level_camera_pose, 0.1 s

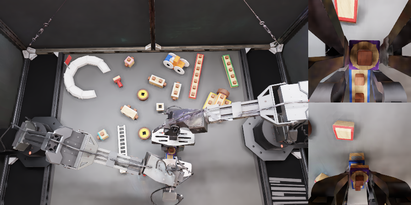R 61 862 89, 2 96 -26, 100 -3 -5, 30. L 56 909 52, 1 97 22, 100 0 -3, 31. Camera 925, -1 95 31, 100 1 0
R515716272502596474600497495030 L514727263501597522600500497031

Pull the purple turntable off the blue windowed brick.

R515716273501596474600498494000 L515724264503598522600497497000
